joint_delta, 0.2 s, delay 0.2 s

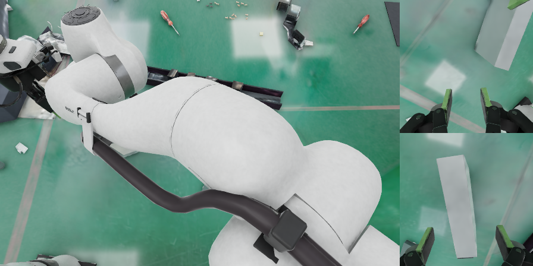R joints 48 39 4 -76 3 113 -63, 442 239 186, -9 4 -100, 90 42 -6, 90. L joints 6 -7 11 -136 -15 119 64, 435 413 218, -8 -28 -96, -59 -76 28, 46. Camera 120 -39 851, 43 6 -90, 15 -99 0

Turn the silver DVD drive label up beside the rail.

R520464491446450528483501 L510481500504546485479499
